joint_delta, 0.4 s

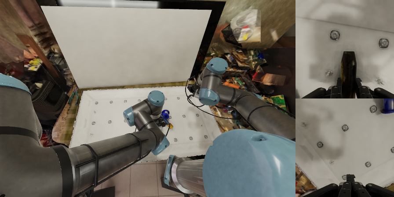R joints 63 -95 126 -136 -92 8, 470 -409 152, 21 -15 -97, 57 82 0, 0. L joints 26 -70 114 -133 -93 -71, 334 -112 23, -6 0 -100, -12 99 0, 28. Camera 69 2 751, 55 -14 -82, -15 -99 7

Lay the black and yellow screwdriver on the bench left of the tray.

R500500500500500500499 L499468484546500499472
